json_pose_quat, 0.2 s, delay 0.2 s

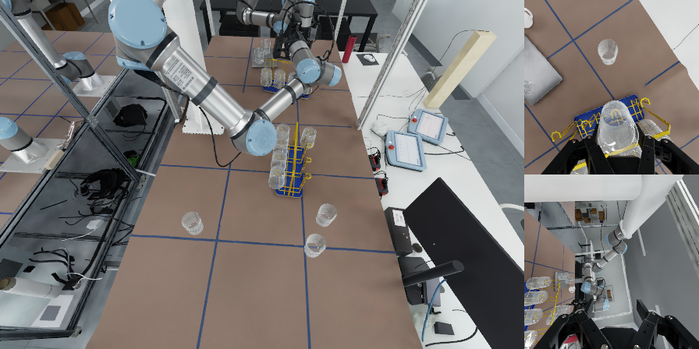R 464 -69 591, -27 96 9, 14 -6 99, 88. L 596 412 249, 0 -1 -100, 81 -59 0, 71. Camera 403 -1122 1004, -2 57 -82, 100 5 1
{"right": {"position": [0.464, -0.069, 0.591], "rotation": [0.142, 0.052, -0.672, -0.725], "gripper": 0.088}, "left": {"position": [0.596, 0.412, 0.249], "rotation": [0.002, 0.891, 0.455, -0.001], "gripper": 0.071}}

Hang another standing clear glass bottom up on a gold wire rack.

{"right": {"position": [0.455, -0.039, 0.574], "rotation": [0.151, -0.002, -0.676, -0.721]}, "left": {"position": [0.595, 0.412, 0.213], "rotation": [0.001, 0.891, 0.454, -0.001], "gripper": 0.041}}
